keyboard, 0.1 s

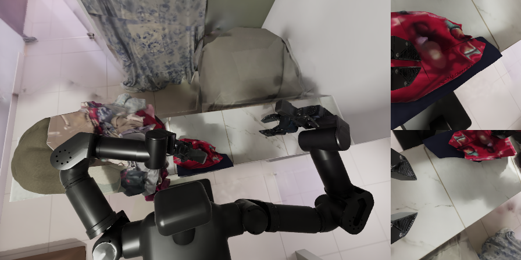R 368 749 246, -38 92 12, 31 0 95, 50. L 41 884 125, 38 92 -3, -37 13 -92, 9. Camera 973, 5 96 29, 100 -6 0

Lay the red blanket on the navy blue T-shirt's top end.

L> f1 z12
